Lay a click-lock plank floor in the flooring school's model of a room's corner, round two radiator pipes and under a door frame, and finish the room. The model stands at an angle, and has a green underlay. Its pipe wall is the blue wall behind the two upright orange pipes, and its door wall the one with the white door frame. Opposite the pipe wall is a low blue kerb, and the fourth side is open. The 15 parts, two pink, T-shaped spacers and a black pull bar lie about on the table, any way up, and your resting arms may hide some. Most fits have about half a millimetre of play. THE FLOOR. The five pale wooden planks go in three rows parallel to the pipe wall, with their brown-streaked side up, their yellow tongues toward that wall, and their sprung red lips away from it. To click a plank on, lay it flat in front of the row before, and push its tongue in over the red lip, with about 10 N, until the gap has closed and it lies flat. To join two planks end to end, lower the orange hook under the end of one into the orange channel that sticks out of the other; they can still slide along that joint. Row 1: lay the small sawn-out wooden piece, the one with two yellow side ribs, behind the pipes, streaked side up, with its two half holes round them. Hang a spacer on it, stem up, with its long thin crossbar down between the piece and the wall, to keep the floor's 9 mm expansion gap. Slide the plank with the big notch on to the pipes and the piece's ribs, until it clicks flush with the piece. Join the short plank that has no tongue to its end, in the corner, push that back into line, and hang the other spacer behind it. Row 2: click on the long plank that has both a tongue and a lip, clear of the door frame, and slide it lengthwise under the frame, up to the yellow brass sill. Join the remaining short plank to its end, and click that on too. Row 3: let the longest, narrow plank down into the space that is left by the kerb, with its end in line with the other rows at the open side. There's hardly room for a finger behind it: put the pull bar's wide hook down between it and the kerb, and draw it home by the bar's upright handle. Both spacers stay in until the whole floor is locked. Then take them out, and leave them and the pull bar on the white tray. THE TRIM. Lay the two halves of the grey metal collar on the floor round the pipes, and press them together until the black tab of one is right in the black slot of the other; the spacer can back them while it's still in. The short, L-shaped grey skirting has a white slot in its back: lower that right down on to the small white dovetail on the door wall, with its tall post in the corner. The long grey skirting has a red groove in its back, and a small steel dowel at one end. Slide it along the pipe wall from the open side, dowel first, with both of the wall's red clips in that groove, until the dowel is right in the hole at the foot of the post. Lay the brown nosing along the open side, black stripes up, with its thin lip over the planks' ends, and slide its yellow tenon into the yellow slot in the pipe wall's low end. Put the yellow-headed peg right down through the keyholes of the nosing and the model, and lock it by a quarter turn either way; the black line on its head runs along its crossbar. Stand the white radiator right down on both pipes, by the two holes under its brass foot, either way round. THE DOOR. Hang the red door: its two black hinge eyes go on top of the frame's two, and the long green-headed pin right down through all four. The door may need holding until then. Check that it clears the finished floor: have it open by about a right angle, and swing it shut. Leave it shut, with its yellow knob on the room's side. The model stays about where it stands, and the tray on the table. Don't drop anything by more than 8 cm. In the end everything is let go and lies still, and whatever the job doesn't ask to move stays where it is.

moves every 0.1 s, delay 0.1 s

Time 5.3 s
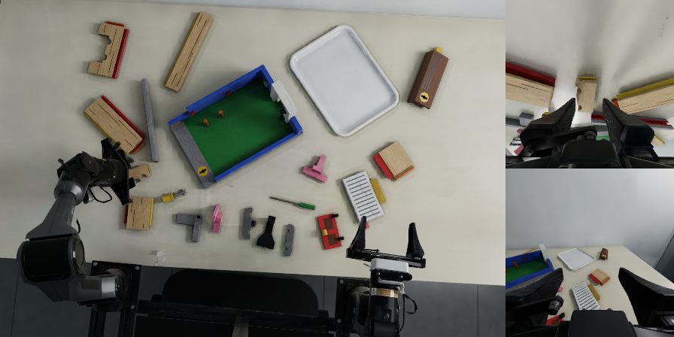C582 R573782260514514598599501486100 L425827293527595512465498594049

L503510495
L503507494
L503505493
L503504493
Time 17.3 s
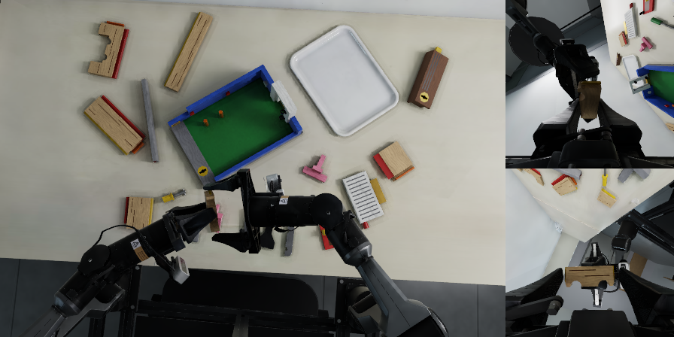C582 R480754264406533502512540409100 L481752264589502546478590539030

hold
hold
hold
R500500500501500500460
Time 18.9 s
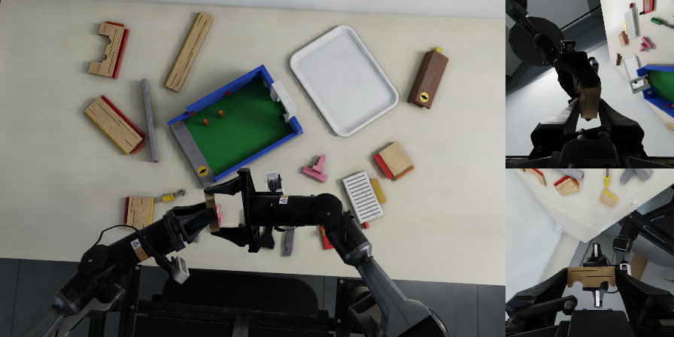C582 R480754264406533503512541410081 L481752264589502546478590539041

hold
L495501498
L490500496
L485501493
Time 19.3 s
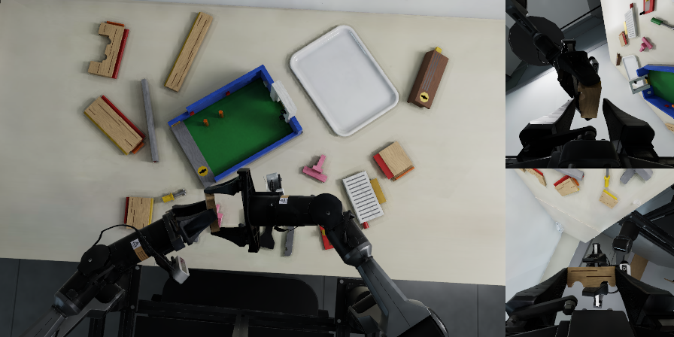C582 R480754264406533503512542410081 L480753265588503547478590537050

L483502488
R498497504504498497490 L484504486
R496493509509496494490 L485506486
R491505524523490485490 L483505495499497501500
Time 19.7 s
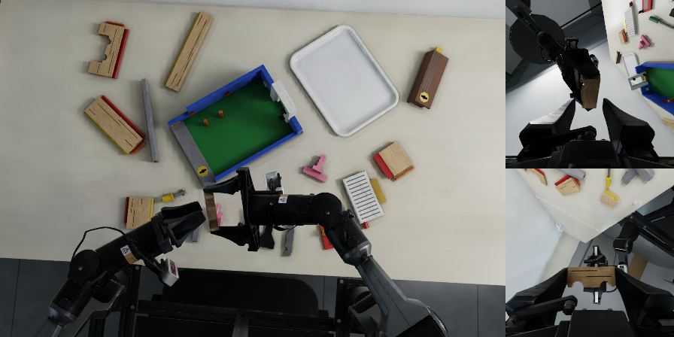C582 R479752266406535503514545412081 L474751263588501547479590538050

R488521537534485477490 L481504504499493501500
R489540551543480469490 L470500524499484500500
R491552560547477466490 L460496538500476498500
R495557564546475464490 L448490546499469495500
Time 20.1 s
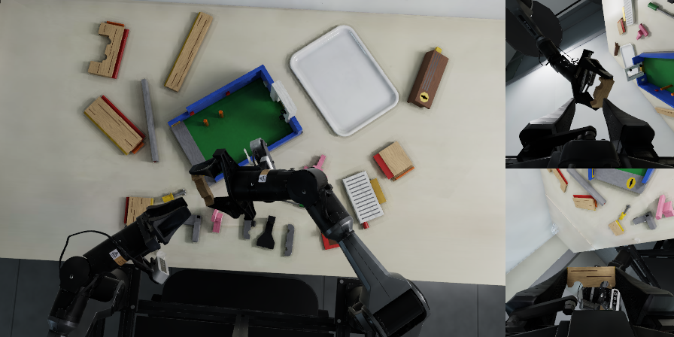C582 R474761282419558507545569443081 L465750270579500561474590534050

R498558566545474464490 L439484550499466492500
R501557567543473465490 L430479550497463487500
R502556567542473464490 L425478547496462484500
R503555566540472464490 L421481542493463479500
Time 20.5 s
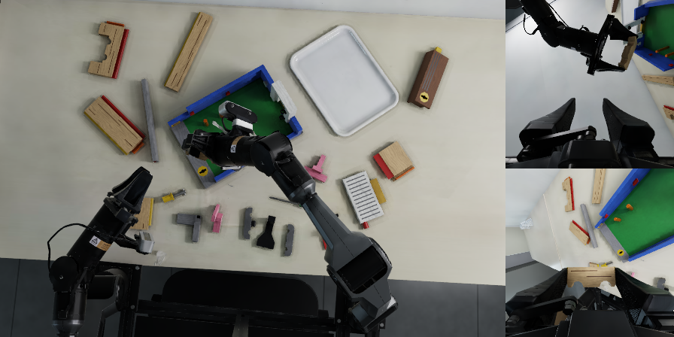C582 R472781304443580519581558495081 L444743286550493586473594523050

R504553566539472464490 L418485538492463476500
R503549560534473467490 L415492532490463470500
R503545554530476470490 L413498528489463465500
R502538540523482478490 L416512523486464457500
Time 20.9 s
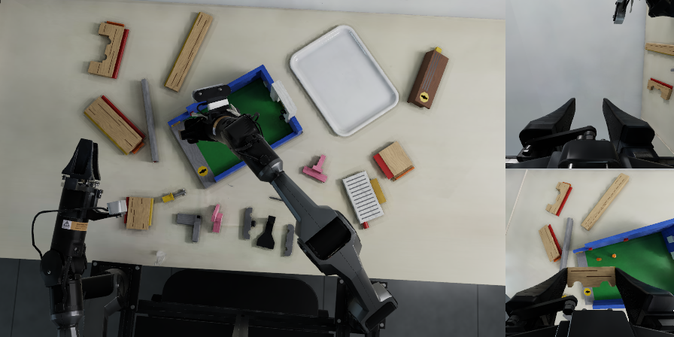C582 R473799321464587534591524534081 L421739297513493599492599508050

R501532529517486485490 L420525519484465452500
R500522519510492492490 L439544513479467447500
R499514512506497497490 L456556508476467445500
R499505507504499499490 L485570502471471445500
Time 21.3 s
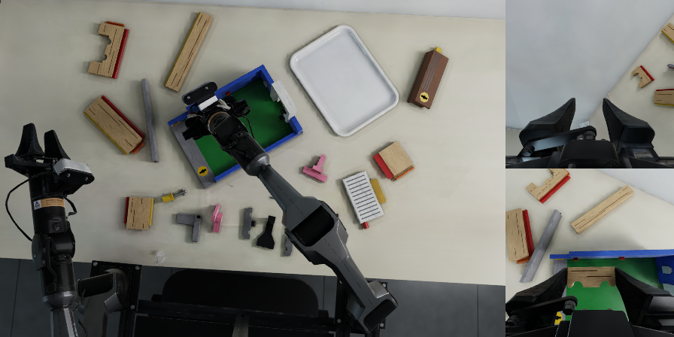C582 R473812329474587542587503549081 L395750304473523593552585494050

R499498506504500500490 L507577497469475445500
R501496504 L531577490467481449500
R501497503 L547572485467485453500
R501498503 L553559481470490462500
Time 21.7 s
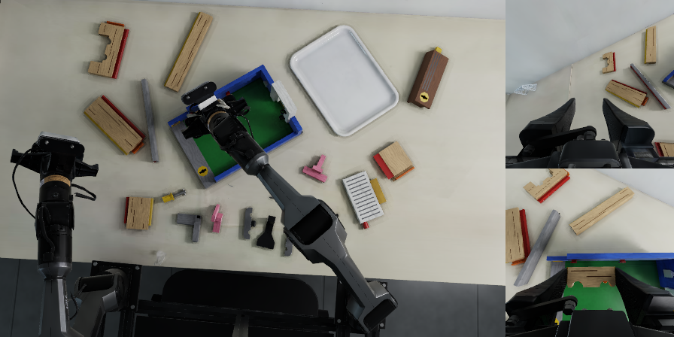C582 R473813330473586543587502550081 L401775302480570568592537489050

R502498502 L552549479473492469500
R502498502 L543538480478495477500
R502498502 L536531483482497483500
R502498502 L523523488488498490500
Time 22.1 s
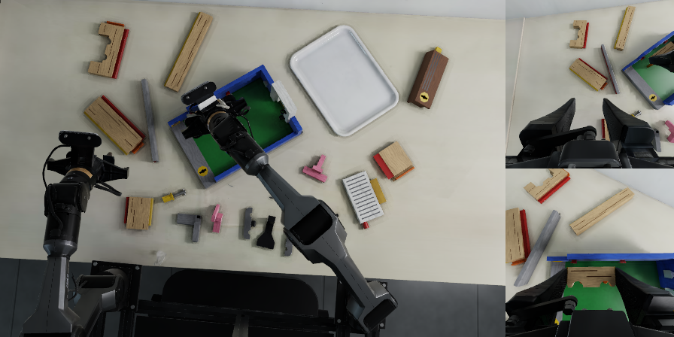C582 R473813330473586543587502550081 L415788297498588547599507490050

R502498502 L514519491493499494500
R502498502 L506512494496499498500
R502498502 L503509494
R502498502 L501506496
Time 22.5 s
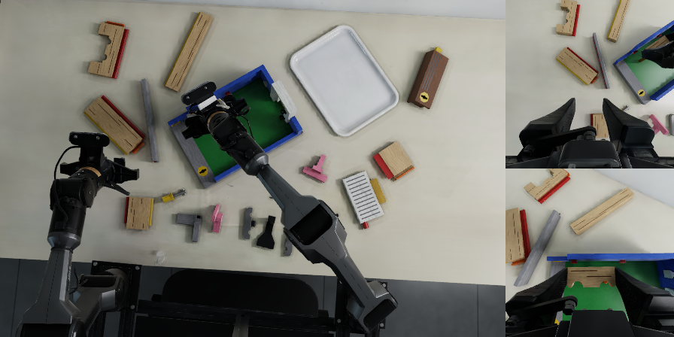C582 R473813330473586544587502550081 L420793295504591540600499491050

R502498502 L500505496
R501497501 L499505496
R500497501 L499505496
R500497500 L498505496
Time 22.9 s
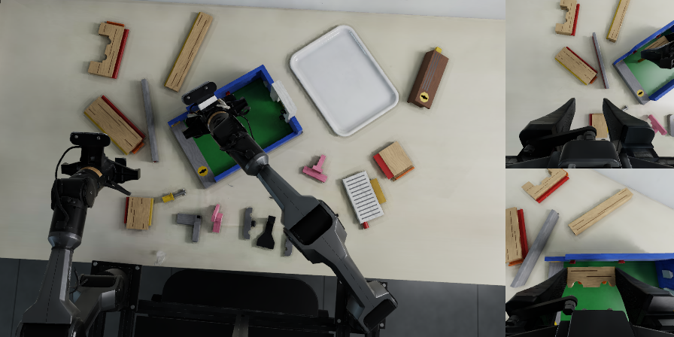C582 R473813330474586544587501550081 L421793295505591540600499492050

R500497500 L498505497
R500496500 L498505496
R500496500 L498505496
R500496500 L499505497
R499496500 L499505497
R499496500 L498505496
R499500501500500499490 L498505496
R499505502 L498505496
R499513502 L498505497
R499522501 L498505497
R499527501 L499503497
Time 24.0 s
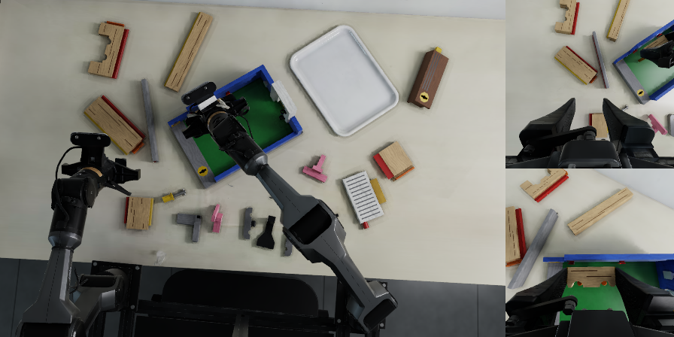C582 R473815331474586545587500550081 L421793294505592540600499492050

R500530500 L499503498
R500526499 L498503498
R500521500 L498503498
R499513500 L499503498
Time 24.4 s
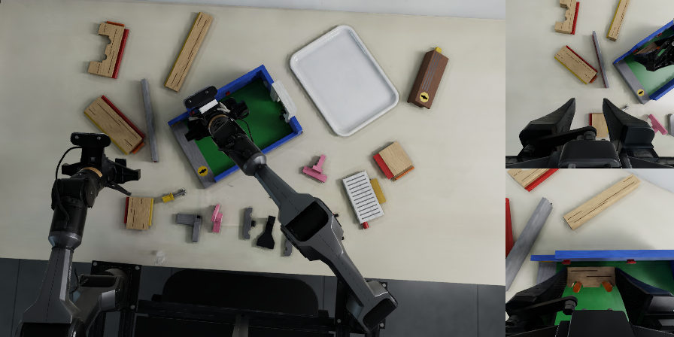C582 R473823330475586545587500549081 L421793294505592540600499492050

R499507500 L499503498
R500503500 L499503498
R500503499 L499503498
R500503499 L499503498
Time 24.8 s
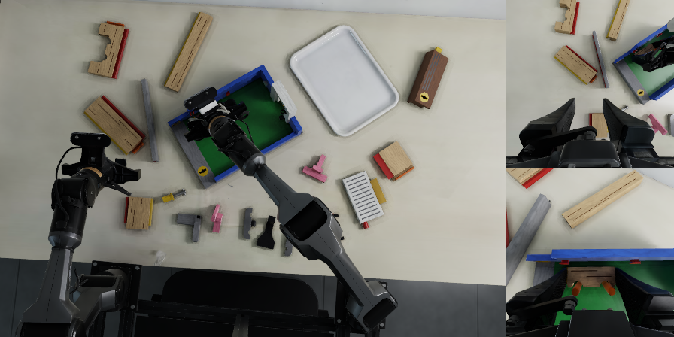C582 R473824331474586545587500549081 L421793294505592539600499492050

R500503499 L498502499
R500502499
R500502500
R500503500
R500503500
R500502500
R500502499
R500502499
R500503500
R500502500
R500502500
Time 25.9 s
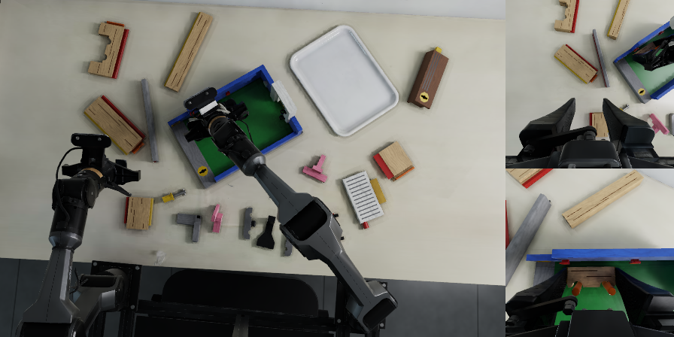C582 R473824331474586545587500549081 L420794294504592539600499492050

R500503500
R500501500500500500514 L505494499500507503492
R500500500500500500509 L510488499500515506492
R500500500500500500506 L523486497499530512500
L533486495499542517500
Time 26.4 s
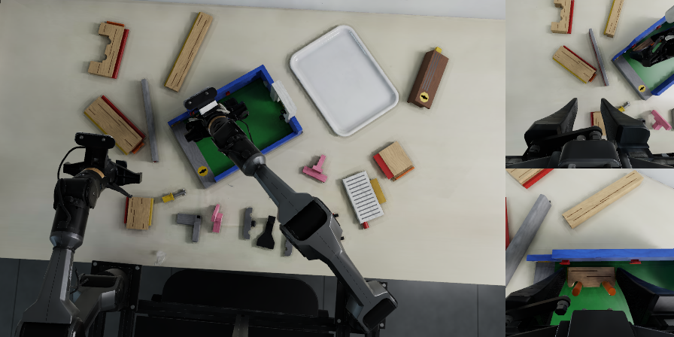C582 R473824331474586545587500549090 L422793294504592538598503482043

R501491497 L540492492499553521500
R502483494 L543497489499559523500
R506472493 L544501486499561525500
R508464493 L543503484500562525500
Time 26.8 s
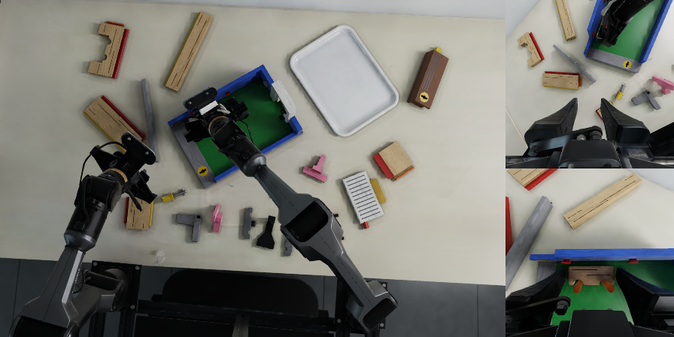C582 R473821330474585545587500550090 L437792290506594534560524424042

R522457496499502499500 L542505482501562525500
R535453499498504499500 L541506481501562524500
R555452502497507498500 L540508479502562524500
R569454504496509498500 L539508478503562524500
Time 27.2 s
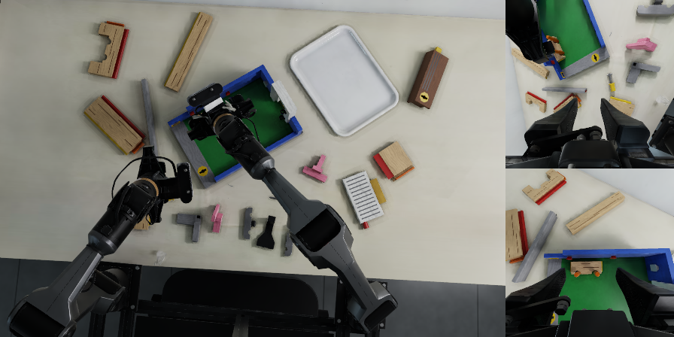C582 R481805329476585547589500547090 L452794284504595532487532406042

R577459500496510498500 L537510476504562524500
R580464496496510498500 L536512474504562523500
R580470489496511499500 L534514472505561523500
R580474485496511499500 L533517470505561523500
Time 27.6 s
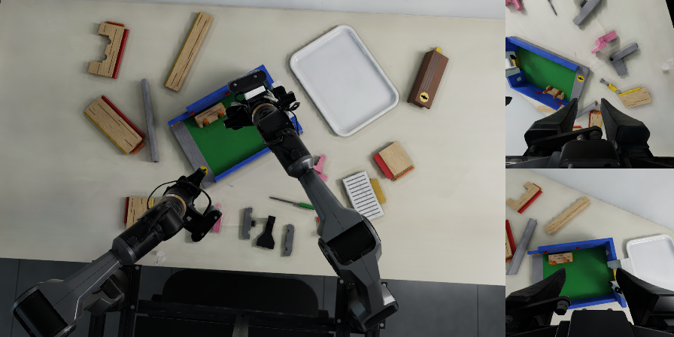C582 R507791330483587547594499535090 L464798276504594534422524442042

R580479478495511499500 L529518471506556521500
R580482473495511499500 L525519473505551518500
R578487466495511499500 L519520477505542515500
R576491462495511500500 L515520481504535512500
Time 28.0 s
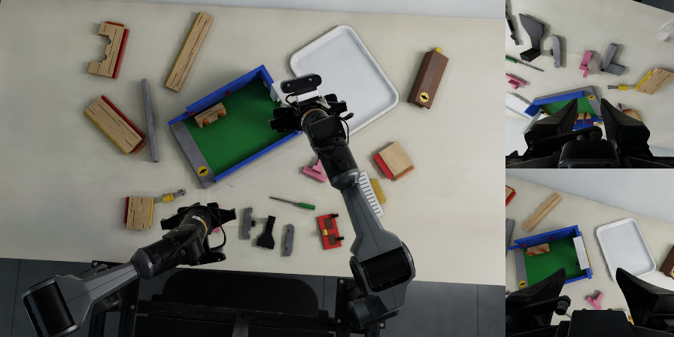C582 R534784322491588546598499522090 L474804266506593536400507499042

R572497455495511500500 L509518487503524509500
R569501450495512501500 L505516492501515506500
R563508445495512501500 L502510496501507504500
R558512443496512501500 L500506498500504502500
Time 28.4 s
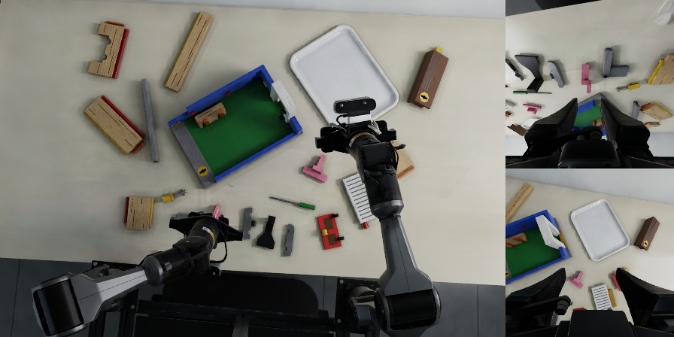C582 R558783306498590543600499507090 L476809263508593536402500520042

R547517445496511501500 L499502499
R538520450497510501500 L498502499
R527521461498508502500 L498501499
R519522469499506502500 L497501499
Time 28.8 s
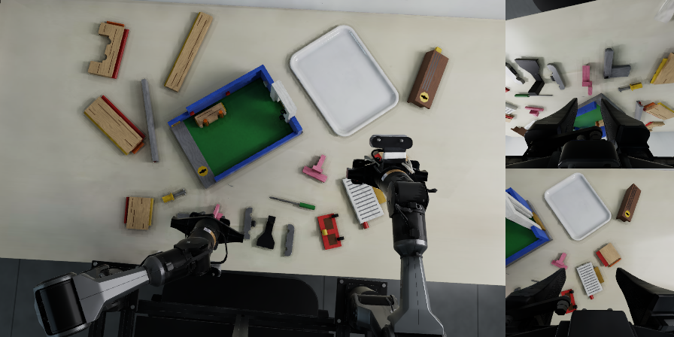C582 R573789288503592539600500494090 L477810263508593537402500522042

R511518480500504501500 L497501499
R505515488 L498501499
R502508495 L498501499
R501503498 L498501499
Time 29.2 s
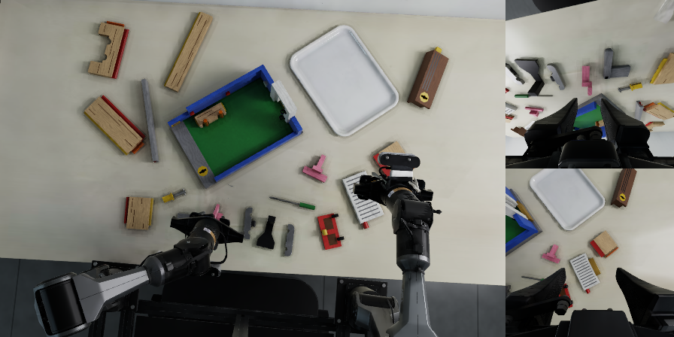C582 R576795283504592539600500491090 L477810263508593536402500522042

L498501499
L498501499
L498501499
L497501499
L498501500
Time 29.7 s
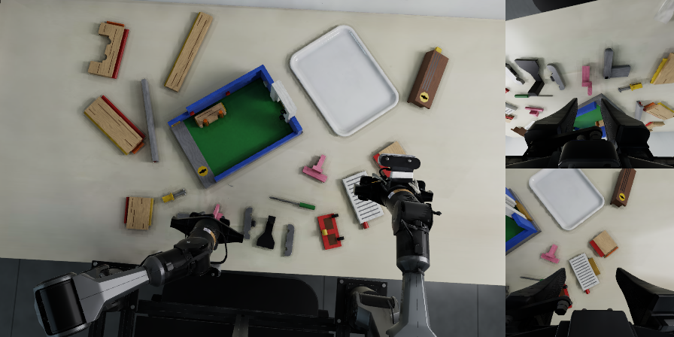C582 R576795283504592539600500491090 L477810263508593536402500522042

L498500500
hold
hold
L500507502
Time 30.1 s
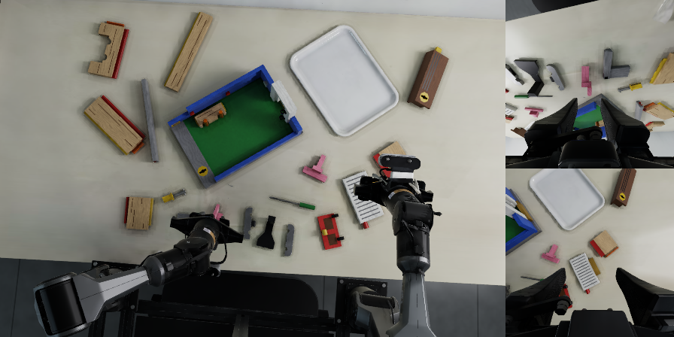C582 R576795283503592539600501491090 L476810263508593536402500522042

L500513504
L500517505
L501515505
L501512505
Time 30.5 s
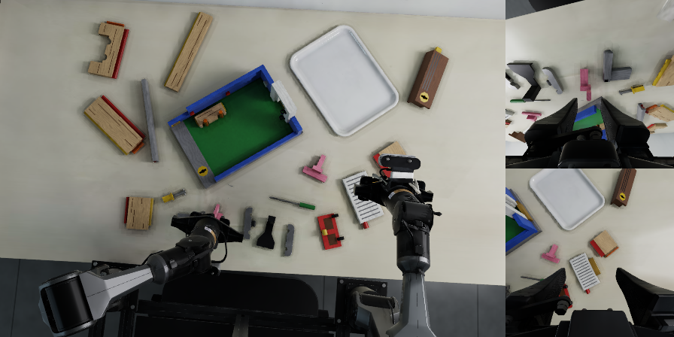C582 R576795283503592539600501491090 L476815264507593536403498523042

L501510504
L501509503
L500509503
L500509503
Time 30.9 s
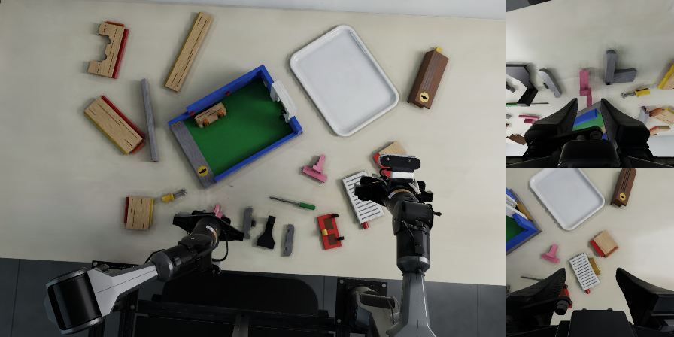C582 R576795283503592539600501491090 L477818264507593536403499523042

L500507503
L500504502
L500502502
hold
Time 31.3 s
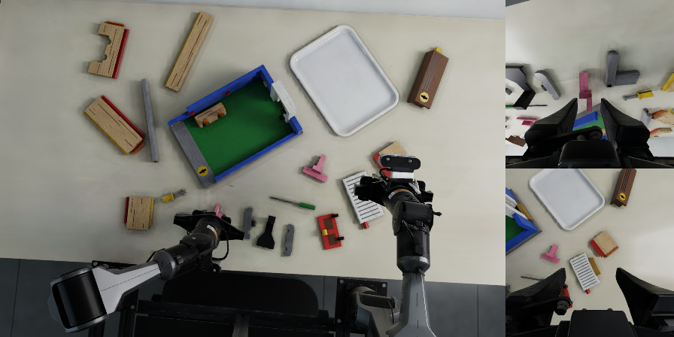C582 R576795283503592539600501491090 L477819265507593536403499523042

hold
hold
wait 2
L500500500500499499460
L500500500500500499460
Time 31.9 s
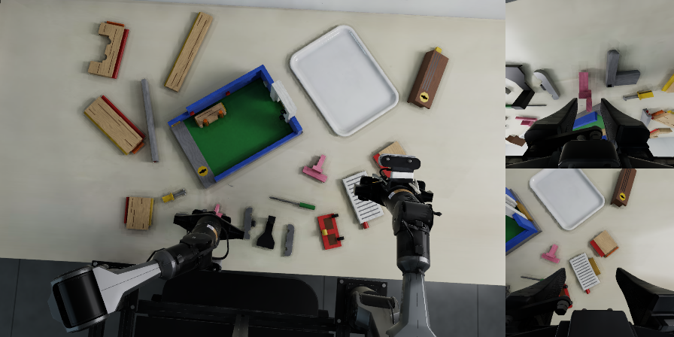C582 R576795283503592539600501491090 L477819265507593536403499522034

L500500500500500500474
L500499500500500500492
L500499500500500500492
L500499500500500500492
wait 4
R495494502500504505460 L500490500
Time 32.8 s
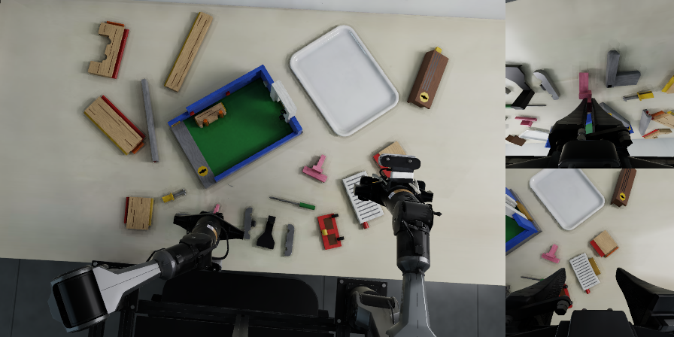C582 R576795283503592539600501491090 L477820265508593536402499522009

R489487504499509509460 L500481500
R475484507497520520460 L507470501499497493492
R464485510495529529470 L513464502497493487492
R452490511491536537483 L526468507493483472492
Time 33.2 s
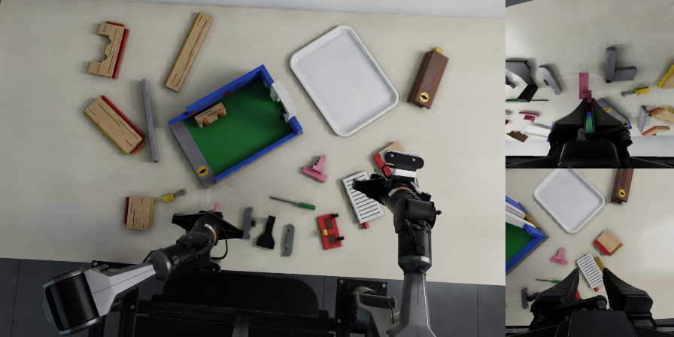C582 R572791284496592539597513477037 L477814265510593536402502521009

R444494512487540541495 L536474511490475459492
R440495512482542542500 L541475523491469449492
R439495512479543542500 L540473532492465444492
R439495511475542541500 L527469543495463445492
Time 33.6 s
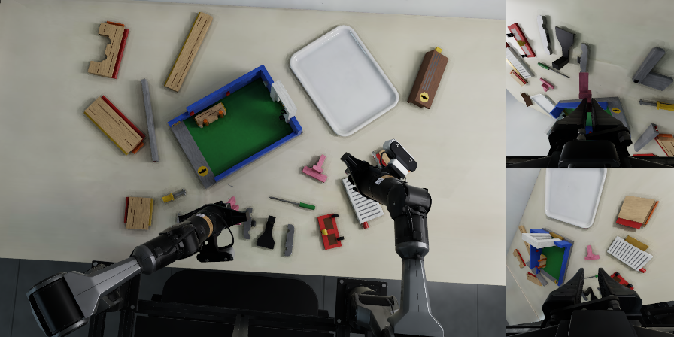C582 R554789288472590533563544436027 L487808270538586534410543492009

R439494510472541541500 L516465552497461446492
R440493510468540540500 L504466554500465452492
R440492510465539539500 L496470552502468458492
R442492510463537536500 L492481542503476468492
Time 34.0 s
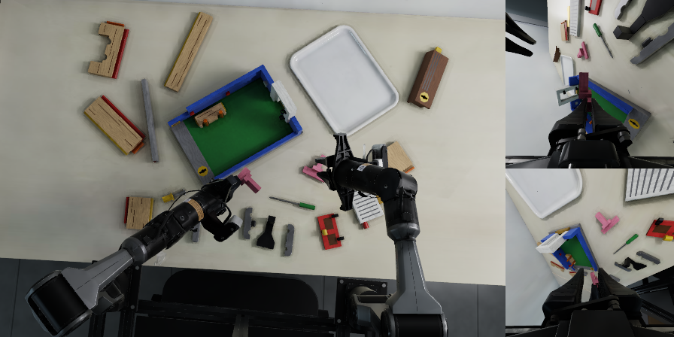C582 R536787292447580527505535406027 L491799286561559553455581462009

R443493509462534534500 L492488535503481476492
R449496509464530530500 L496495525502488484492
R454498510466527526500 L500500517502493490492
R461502510472522520500 L501500509501496493492
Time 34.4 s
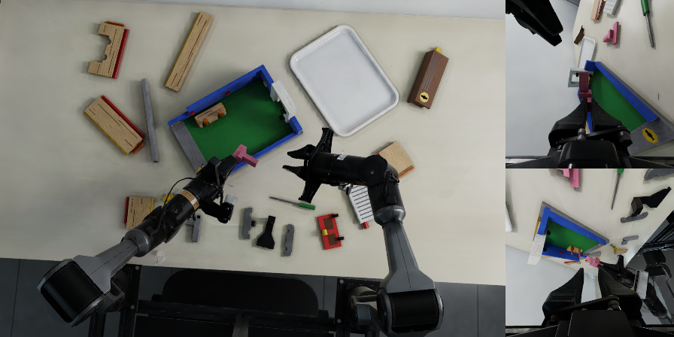C582 R517785294427566520461485409027 L489797297561542567484589459009

R466505510476518516500 L501498505501497495492
R475507508484512511500 L500496503500498496492
R481508505489507507500 L500496503500498497492
R488507503494503503500 L500496502500498497492
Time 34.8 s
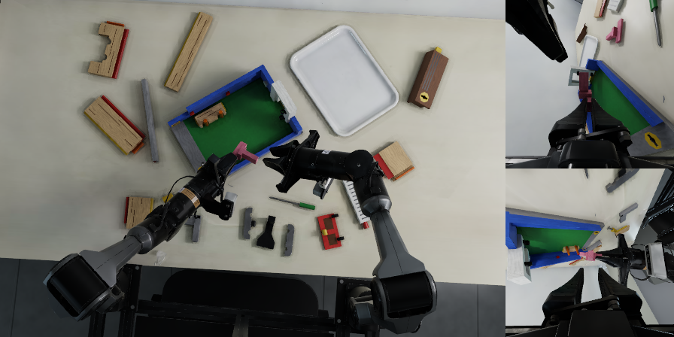C582 R508787297422559521451462422027 L489798298561541568486590458009

R493506502496502501500 L501496502
R496504501497501501500 L501496502
R497503501497501501500 L501496502
R496503500497500501500 L501496502
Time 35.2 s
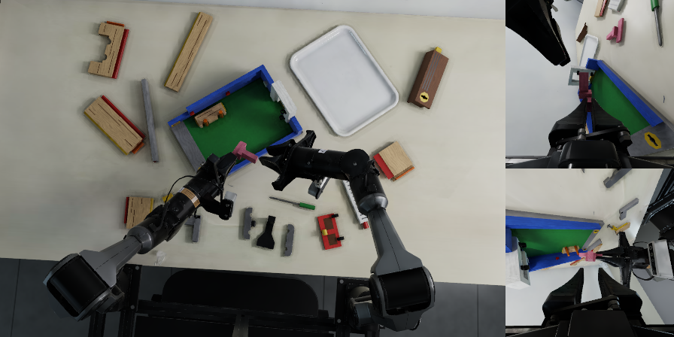C582 R507788297422559521450461423027 L489798298561541568486590458009

R497503500497500501500 L501496501
R497503500497500501500 L501496501
R497502500 L501496501
R496502500 L501496502
R496502500 L501496502
R496502500 L501496501
R496501500 L501496501
R496501500 L501496501
R497501500 L501497501
R497500499 L501497501
R497500499 L501496502
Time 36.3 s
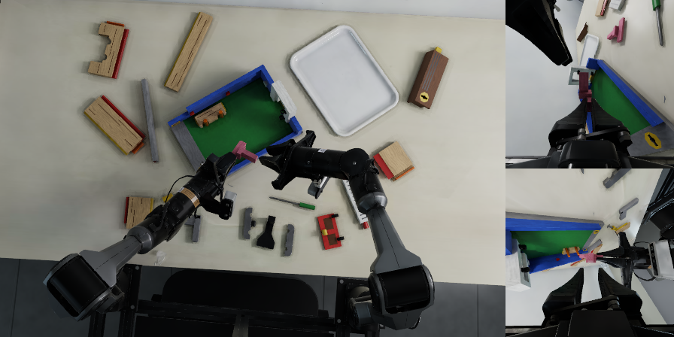C582 R507788297422559520449460424027 L489798298561541568487590458009

R497500499 L501497501
R490506501 L501497501
R485511503499498502500 L501497501
R482514504499498502500 L501497501
R486511505 L501497501
R488508505 L501497501
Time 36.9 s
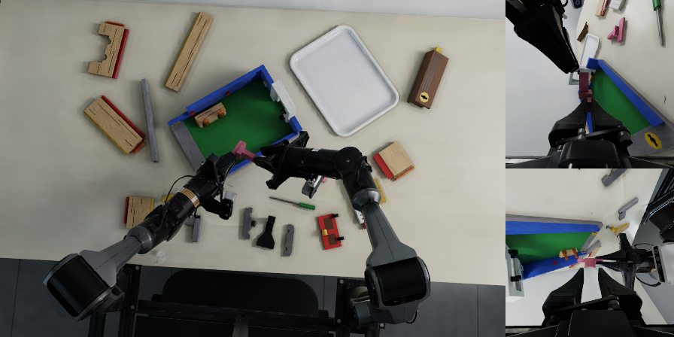C582 R504792298421559518451458424027 L489798298561541568487590458009

R489506505 L501497501
R489505504 L501497501
R492503503 L501497501
R493503503 L501497501
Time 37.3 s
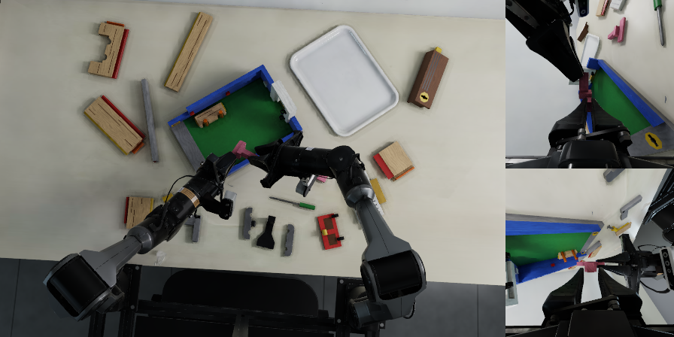C582 R500794298421558518451457424027 L489797298561540569488590458009

R492504503
R491505503
R491505503
R494503503
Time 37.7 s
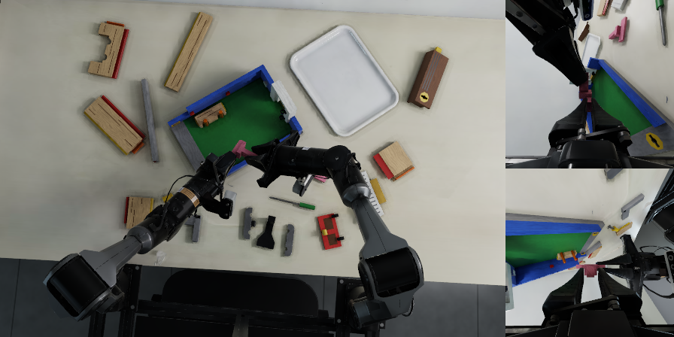C582 R499796299421558518451457424027 L489797298561540569488590458009

R496501502
R497500502
R497500502
R497500502
R497500501
R497500501
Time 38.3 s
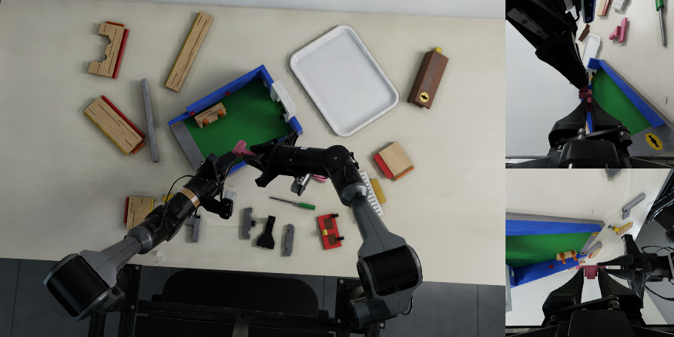C582 R498796299421558518451458424027 L489797298561540569488590458009

R498500501
hold
hold
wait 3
R499500500500499501473
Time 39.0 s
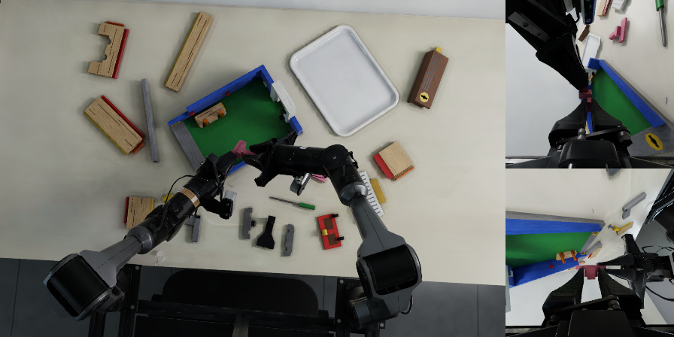C582 R498796299421558518451458424027 L489797298561540569488590458009

R499500500500499501473
R500500500500499500488
R499500499499500500489
R499500499499500500489
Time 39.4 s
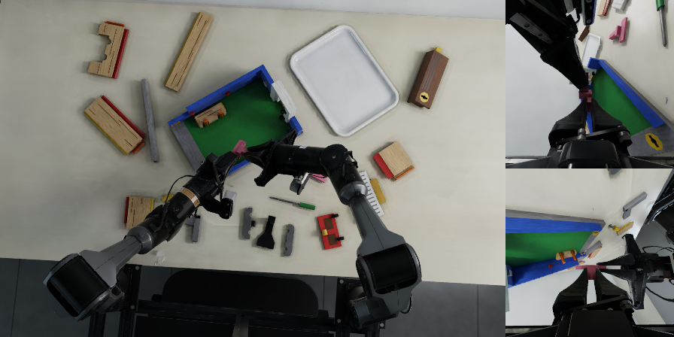C582 R498796300421558518452458423012 L489797298561540569489590458009

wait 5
L500500500500500500514
L500500500500500500513
L500500500500500500509
L499502499
L494499492
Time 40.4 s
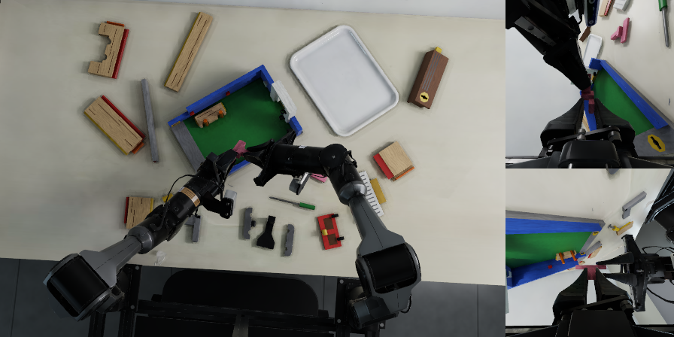C582 R497796300421558518452457424012 L489797299561539569489590459020

L489496486
L481495480
L477494477
R499494500505495498490 L470492486492494500500
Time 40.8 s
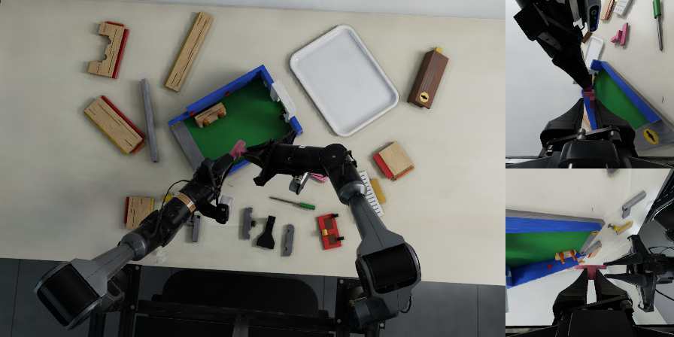C582 R497796300420558518452457423012 L486792294562537569491591460020

R496488500509490496490 L464493495484488498500
R491487502521479490490 L451500507471478492500
R487488502530469485490 L442504517462470486500
R486495504537461480490 L437505518457462482500
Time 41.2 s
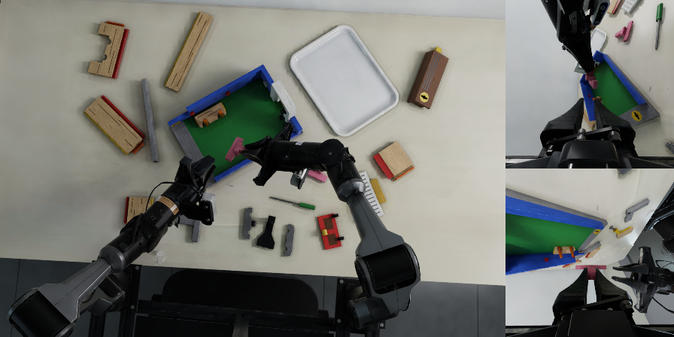C582 R496793301422561516460472413012 L475789295553546571504582443020

R487502507540457478490 L434506515456458482500
R488507511542455476490 L432507507459456482500
R489508513543454476490 L429507501461453483500
R489508517542454475490 L429507494465451484500
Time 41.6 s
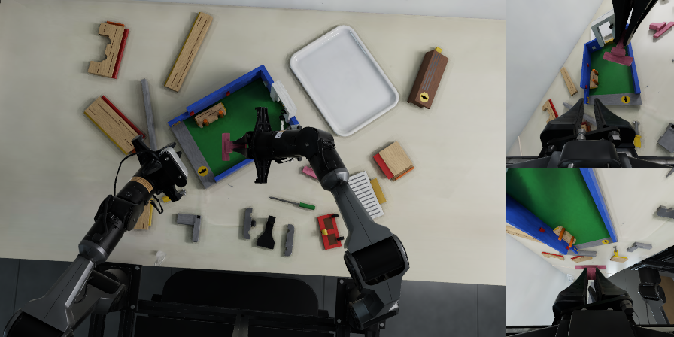C582 R491793304433574511506520402012 L454788301532568566553545428020

R489508520542453475490 L430506488467451485500
R489506523542453474490 L437507483472455487500
R489506525541452474490 L443508480476459489500
R488504528541452473490 L455512480481466491500
